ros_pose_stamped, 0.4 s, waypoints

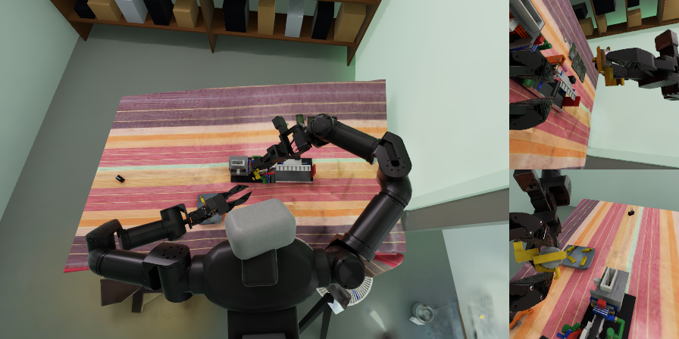R 378 -4 291, -18 67 -72, 19 -70 -69, 39. L 304 33 214, 45 -87 -20, -89 -45 -6, 22. Camera 66 0 1286, 30 0 -96, -5 -100 -2
right_pose: {position: {x: 0.3778, y: -0.0043, z: 0.2909}, orientation: {x: -0.919, y: -0.122, z: 0.049, w: 0.371}}
right_gripper: {position: 0.0395}
left_pose: {position: {x: 0.3041, y: 0.0326, z: 0.2141}, orientation: {x: 0.652, y: -0.421, z: 0.549, w: 0.311}}
left_gripper: {position: 0.0216}

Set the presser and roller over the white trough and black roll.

right_pose: {position: {x: 0.3776, y: -0.0043, z: 0.2911}, orientation: {x: -0.919, y: -0.123, z: 0.049, w: 0.371}}
right_gripper: {position: 0.0000}
left_pose: {position: {x: 0.2906, y: 0.0610, z: 0.2780}, orientation: {x: 0.552, y: -0.314, z: 0.672, w: 0.381}}
left_gripper: {position: 0.0225}
